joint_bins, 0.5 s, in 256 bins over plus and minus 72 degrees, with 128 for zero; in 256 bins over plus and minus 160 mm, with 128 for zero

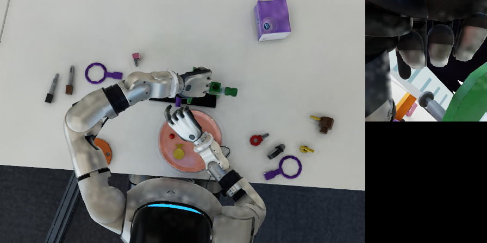R joints -3 -26 52 0 -102 18 -29, 264 27 61, 73 29 -62, -25 -73 -64, 36, tips -14 -73 126, -14 -121 125, -1 -82 78, 13 -84 74, 29 -88 66. L joints -76 42 -75 9 53 -27 -9, 341 -11 134, 27 9 -96, 1 -100 -9, 8, tips 23 80 129, 20 101 128, 20 80 83, 32 82 74, 44 86 63. Camera 132 -11 899, 12 2 -99, 13 -99 0

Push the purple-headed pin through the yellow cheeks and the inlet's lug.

117 129 136 143 134 133 120 119 128 128 128 128 128 128 128 128 128 128 128 128 128 128 128 128 128 128 128 128 128 128 0 128 128 128 128 128 128 128 128 128 128 128 128 128 128 128
